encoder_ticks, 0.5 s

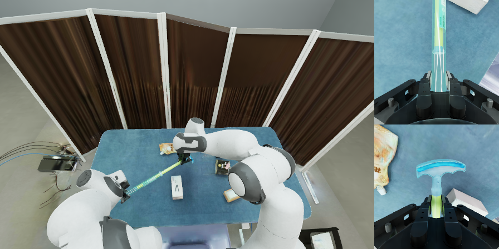R joints 16 23 14 -115 16 134 25, 493 81 114, -18 24 -95, -80 -60 0, 16. L joints 20 -26 11 -175 -25 149 60, 276 366 117, 18 -23 -96, -79 -61 0, 26. Camera -74 60 1081, 67 -1 -74, 3 -100 3
2225,2312,2210,736,2231,3575,2332,16,2281,1753,2175,59,1767,3745,2726,26

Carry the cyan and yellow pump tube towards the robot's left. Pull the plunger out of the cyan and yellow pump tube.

2166,2354,2172,820,2216,3505,2251,0,2288,1758,2168,60,1760,3747,2733,0
